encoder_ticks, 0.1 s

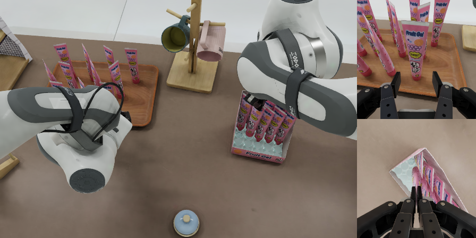R joints 64 11 -40 -107 5 118 -25, 542 -143 170, 4 0 -100, 75 -66 3, 5. L joints -14 -4 -14 -147 122 146 -146, 534 277 86, 85 17 -50, 19 -98 -2, 57. Camera 2 2 851, 57 7 -82, 12 -99 -1
2778,2172,1591,833,2106,3385,1768,5,1883,2002,1886,374,3440,3708,389,57

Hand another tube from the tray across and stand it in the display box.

2777,2181,1592,846,2108,3379,1766,0,1889,2022,1893,388,3479,3713,357,58
